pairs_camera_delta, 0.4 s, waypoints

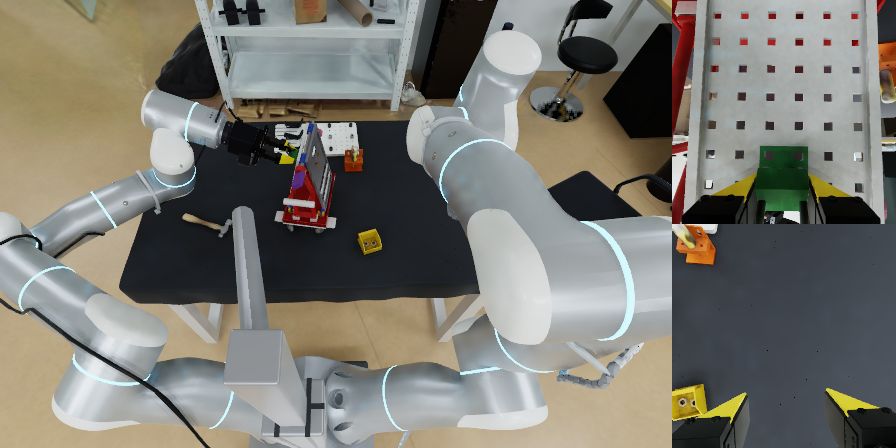R 281 -138 947, -5 39 92, 98 -14 11, 48. L -122 -191 1005, 94 29 19, 14 -82 55, 30. Camera 965, 2 -55 -84

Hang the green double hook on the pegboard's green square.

R: position x=+0 y=+0 z=+0 rotation rx=+0.0 ry=+0.1 rz=+0.0 grip=+1 | L: position x=+0 y=+2 z=+4 rotation rx=-1.6 ry=+8.4 rz=-5.3 grip=-30
